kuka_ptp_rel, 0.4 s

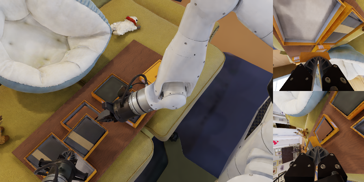R joints 20 -93 -68 -108 -125 -20 39, 476 80 121, 64 49 -59, -40 -45 -80, 0. L joints 24 -19 12 -84 135 15 29, 482 222 109, 46 -66 -59, 89 38 28, 0. Camera 114 362 974, 32 -45 -83, -81 -59 0

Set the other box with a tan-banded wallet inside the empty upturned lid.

R: PTP_REL {A1 -1.90, A2 -5.92, A3 5.84, A4 3.54, A5 4.23, A6 -5.11, A7 -2.17}
L: PTP_REL {A1 1.63, A2 2.28, A3 0.54, A4 7.86, A5 -2.34, A6 9.92, A7 6.01}
